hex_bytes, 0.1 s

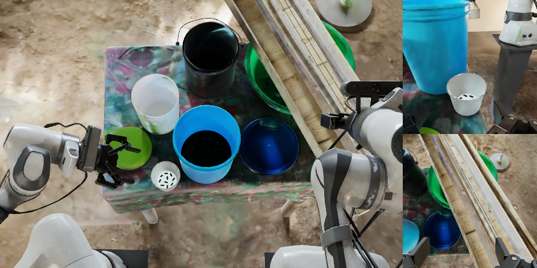R 338 1079 416, -1 88 48, 100 1 0, 88. L -182 1369 376, 90 42 -13, -14 -1 -99, 88. Camera 1471, 0 94 33, 100 0 0

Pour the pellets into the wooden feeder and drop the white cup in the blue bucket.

8008008008008008000008037FF7F9800800800000
